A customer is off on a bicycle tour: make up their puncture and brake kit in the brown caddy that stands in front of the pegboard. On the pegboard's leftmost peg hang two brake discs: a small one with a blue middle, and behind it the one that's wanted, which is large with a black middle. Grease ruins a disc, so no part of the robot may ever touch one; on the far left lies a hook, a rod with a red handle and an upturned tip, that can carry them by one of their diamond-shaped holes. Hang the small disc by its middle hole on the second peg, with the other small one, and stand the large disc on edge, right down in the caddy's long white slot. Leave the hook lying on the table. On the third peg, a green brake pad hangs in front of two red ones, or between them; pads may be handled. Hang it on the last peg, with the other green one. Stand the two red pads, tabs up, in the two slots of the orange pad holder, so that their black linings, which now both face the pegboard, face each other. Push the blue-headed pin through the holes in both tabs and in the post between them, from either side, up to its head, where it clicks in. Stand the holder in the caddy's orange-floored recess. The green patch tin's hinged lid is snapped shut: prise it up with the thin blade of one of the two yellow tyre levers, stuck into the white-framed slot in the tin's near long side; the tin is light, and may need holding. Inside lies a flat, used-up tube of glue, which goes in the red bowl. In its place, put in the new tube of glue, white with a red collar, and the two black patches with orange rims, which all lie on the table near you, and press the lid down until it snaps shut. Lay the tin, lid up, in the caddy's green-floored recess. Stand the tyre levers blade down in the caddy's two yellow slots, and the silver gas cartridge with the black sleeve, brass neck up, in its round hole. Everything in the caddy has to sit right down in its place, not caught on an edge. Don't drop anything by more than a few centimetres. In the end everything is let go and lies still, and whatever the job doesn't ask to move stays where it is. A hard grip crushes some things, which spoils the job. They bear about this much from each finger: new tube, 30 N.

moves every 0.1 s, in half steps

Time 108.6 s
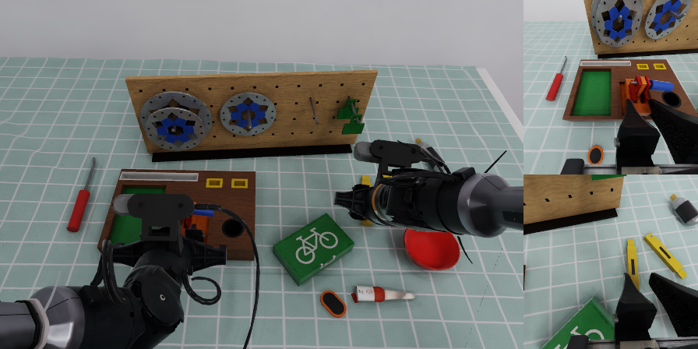C551 R552632339510580559598500483036 L476624320500563577600501499029

R496502498 L503500503
hold
hold
hold
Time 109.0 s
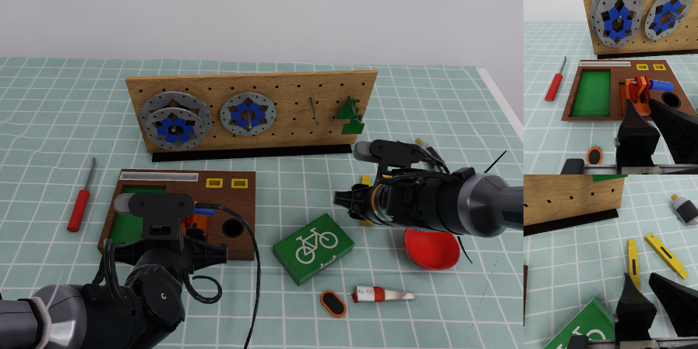C551 R552632339510580559598501483036 L476624320501563578600500499029

hold
R500506503 L499502501
R501512507 L497504503
R501518513499502501500 L497508503501498501490
R502520520 L497510506
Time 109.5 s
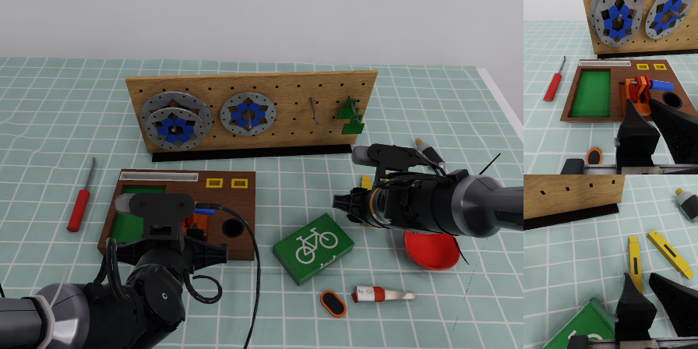C551 R552635339510581557599500483036 L476625321501563577600500499029

R502518523 L498508507
R502512523 L498504510504500502490
R499504517 L497506508
R499496514 L494508505
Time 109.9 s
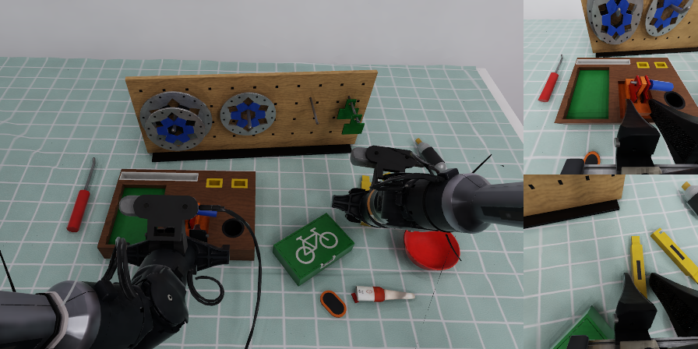C551 R552638341510581557598500482036 L477627321501563578600500498029

R501496510503500500494 L496508501507498502490
R500496508503500500494 L497510497510500502490
R501496507503502500494 L496508496514500503490
R501496507 L496508496515500502490
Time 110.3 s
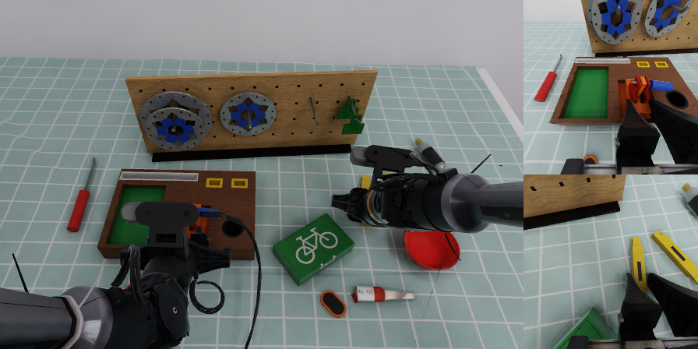C551 R552638342510581558598501482029 L477629322501560580600500499029

R500496506501500501471 L497504494515500502490
R498496504501500501472 L497502494514500501490
R500496503501500501484 L494502497510500502490
R500496503500500500484 L492502497504500502490
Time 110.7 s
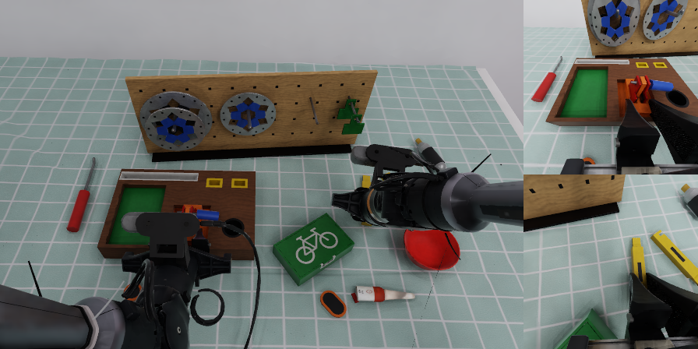C551 R552638342510581558598501482017 L478630322502555584600499498029

R499498501500500500484 L492502497
L492502497
L492502497
L489502497
L489502497
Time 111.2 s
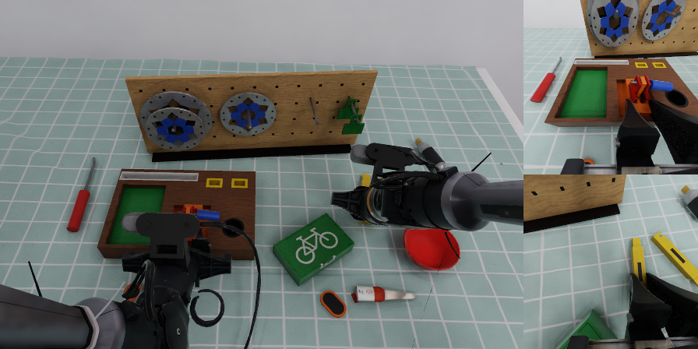C551 R552637342510581558598501482017 L478630321502555584600500498029

L492502497
L494502497
L496502498
L496502498
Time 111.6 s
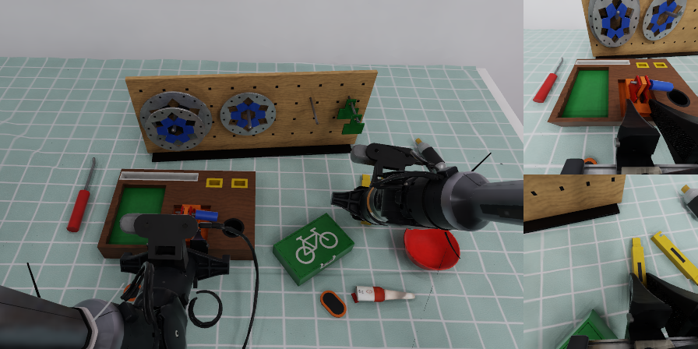C551 R552637342510581558598501482017 L477630321502554584600500498029

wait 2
R504482496 L499502499500498500514
R509466495500502497490 L499502499500498500510
R505468485496494496490 L499502499500500500508
R505476476492488497490
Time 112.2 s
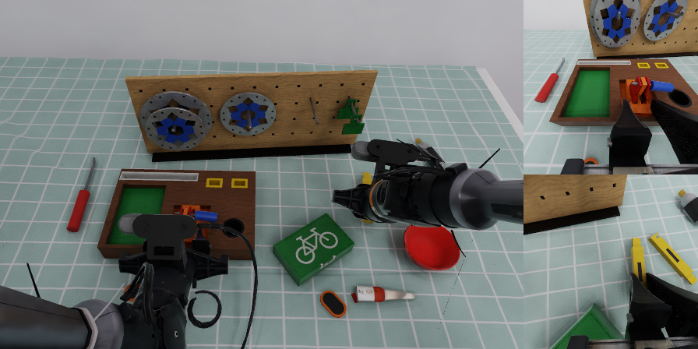C551 R552634341508582557599501484017 L476630321501554584600500499039

R504480466487480495490
R507482458487478495490
R507482452487476495490 L500488489500500500500
R506482451487474498490 L498474477503498500500
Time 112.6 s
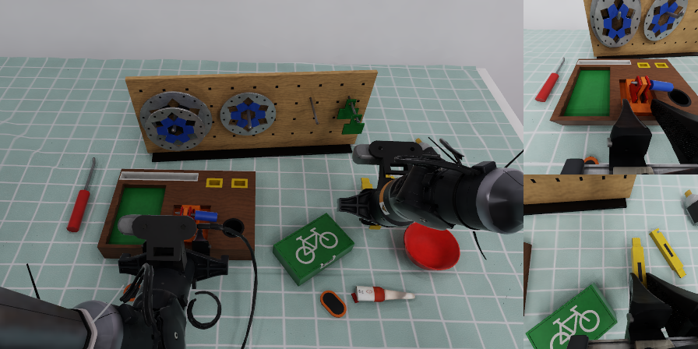C551 R552631335503585552600499497017 L476630320501554584600500499039

R506482451489474500490 L507470469499504496500
R506482451490474501490 L515468469496508490500
R506482451494474503490 L532462481494518481500
R505480452497472503490 L546460487491526473500
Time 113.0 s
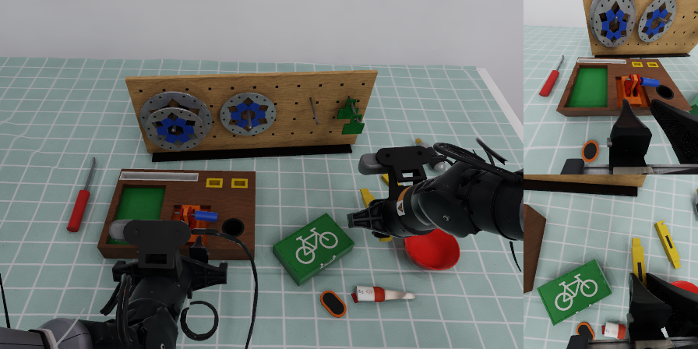C551 R552627327494588547599500513017 L478625316508556582600495495039

R502480452498472504490 L558454495488534473540
R499480455500472506490 L565452497488540473540
R497480456503472506490 L572454498487544480529
R497482456505472506490 L581454501488546484510
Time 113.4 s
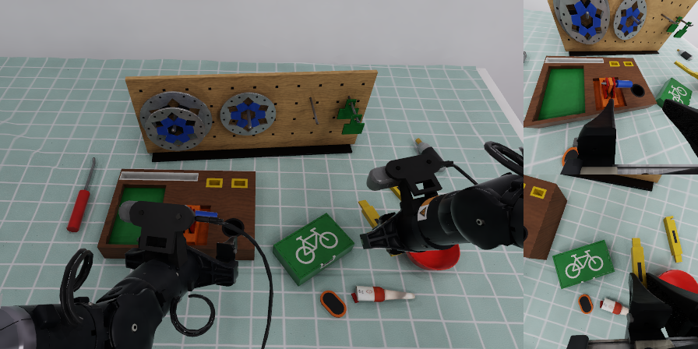C551 R552624319484588544596503529017 L488621314531561573595481476081

R496486457505472506490 L582460500486548494500
R494488456508472506490 L579466500486548499500
R493494457507472504490 L574474500486546505500
R493500457507472504490 L569484501487546512500
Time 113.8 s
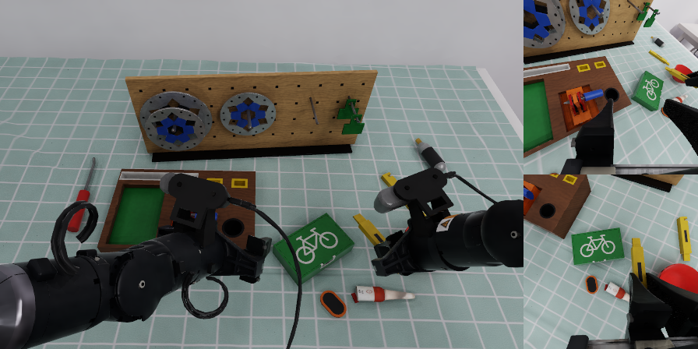C551 R551623311473586543589506545017 L500617314548567556586477454082

R494508459506474503490 L562500499485542519500
R497514459507476502490 L558508501485542522500
R499520460506476500490 L551514499486540526500
R500522462506476500490 L547518500486538529500
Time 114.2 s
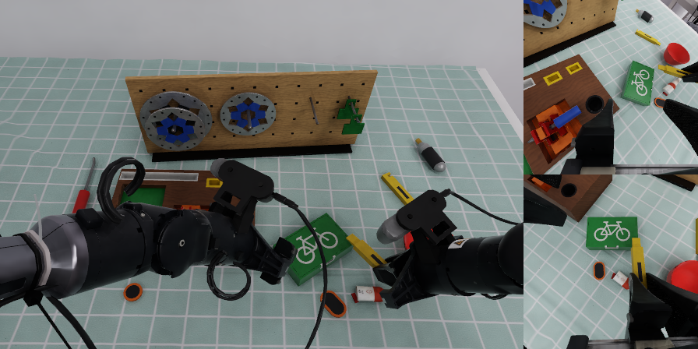C551 R550625304465585539581506558017 L509620313549578538576482437082

R498524463506478500490 L540522501489534532500
R500524462507478499490 L538524500490534534500
R501524466506480497490 L535522500493532534500
R501522472506482497490 L531518501493530531500
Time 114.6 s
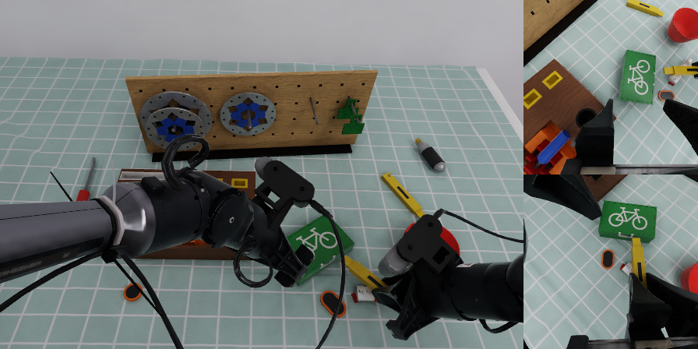C551 R549629298460584537572505569017 L514626313539589524566491425082

R502518479504488496490 L525512501496522525500
R498516489503492497490 L521506502498518521500
R495516494500494497490 L520502504501516518500
R492516497500494497490 L518500505501514516500
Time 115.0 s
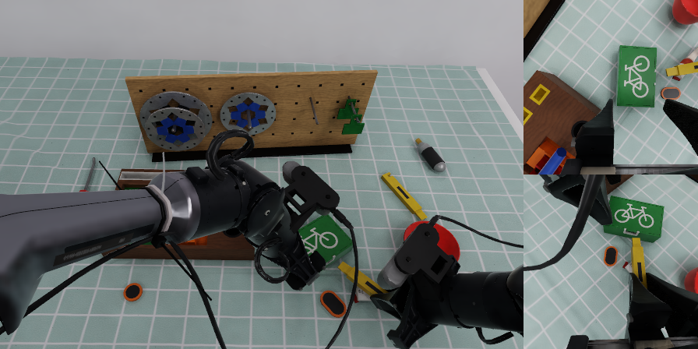C551 R549631297459583537569502573018 L517629313530594518559497419082

R490514498 L513496505503510509500
R490510504 L508492503501506504500
R488508508 L504488504
R488506508 L504486504
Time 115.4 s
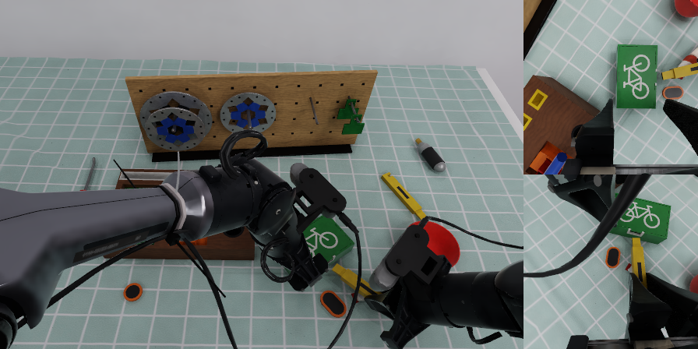C551 R547632298459584537568501574018 L518630313528595517557498418082

R494504505 L504486504
L505486506
L504488504
L503492503
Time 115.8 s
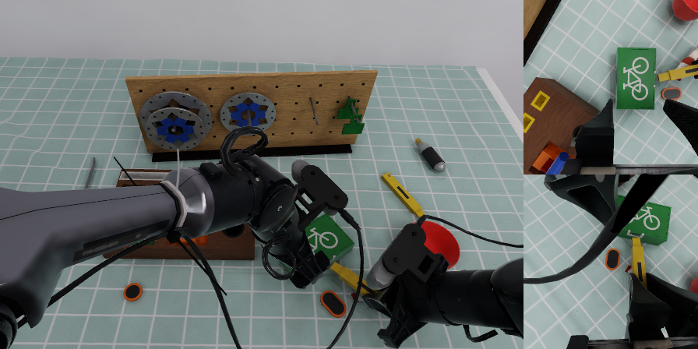C551 R547632298459584537568501574018 L518629314528594517557498418082

L503496500
hold
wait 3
L499510499503502500500
L499520499
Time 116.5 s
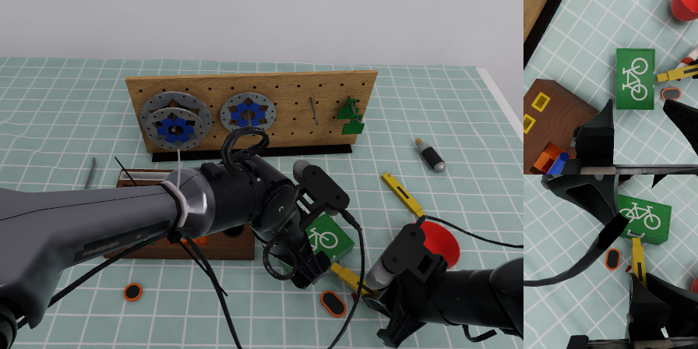C551 R546633298459584537568501573018 L518629314528594518556499417082

L499528499
L500532497
L499532496499500499500
L499526496
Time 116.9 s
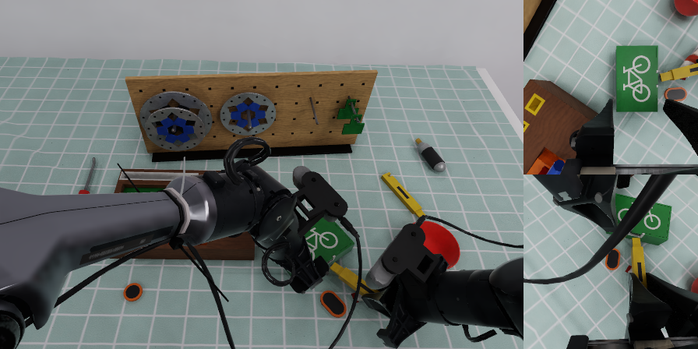C551 R546633298459584537568501573018 L518632313528594518555500416082

L499526499
L499526499496496498500
L499526499496494498500
L497518500
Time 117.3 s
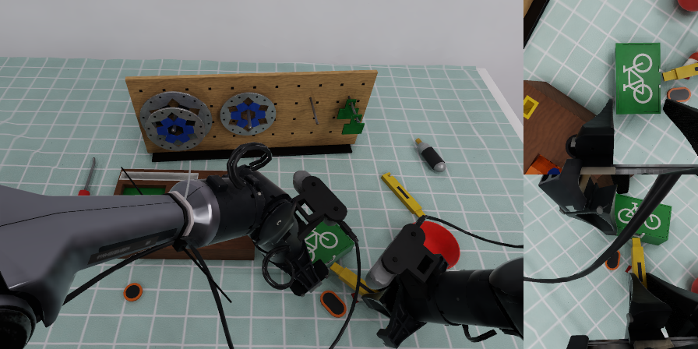C551 R546633298459584537568501573018 L519634313529594518554500416082

L497510503499496501500
L497508503499498501494
L499508501499498501494
L499508501
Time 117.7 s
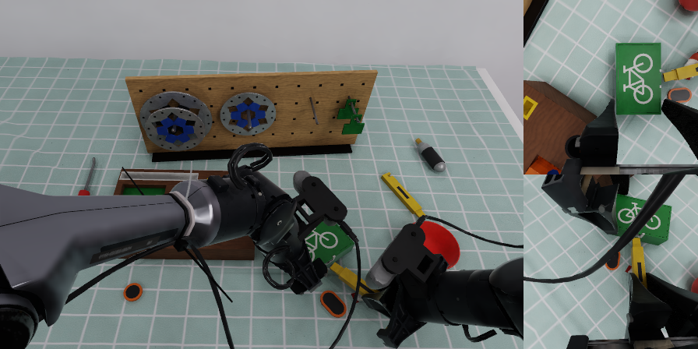C551 R546633298459584537568501573018 L519634314529594518554499416077

L497508500
L497508500
L497508500
L497506500
L497504500
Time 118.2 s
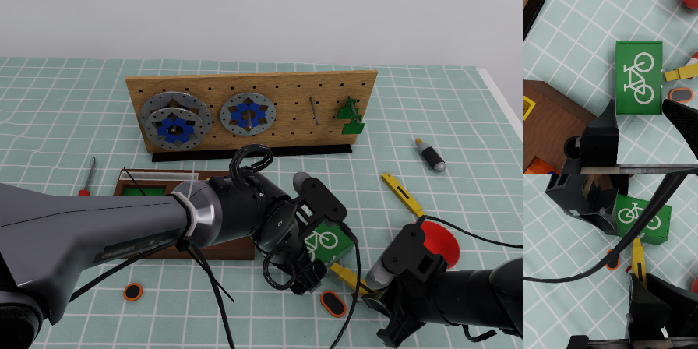C551 R546633298459584537568501573018 L519635313528594518555499416077

hold
hold
hold
L499502501500498500460
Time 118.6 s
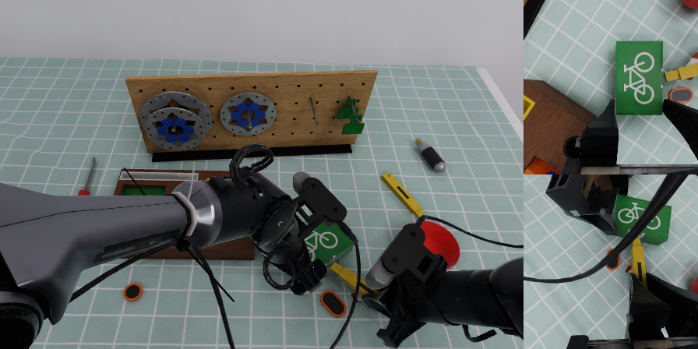C551 R546633298459584537568501573018 L519635313528594518555499417073

L499502501500498500460
L499502501500498500460
L499502501500498500460
L500500500500500500460
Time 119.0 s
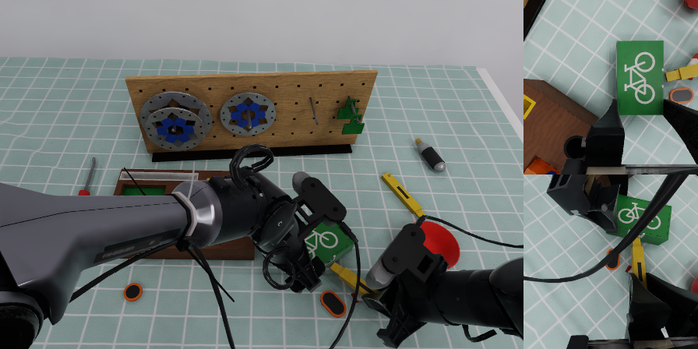C551 R546633298459584537568501573018 L519635314528594518555499417070

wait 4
R494500500499496501490
R489500497496494501490
R487500501497494500490
R487502504
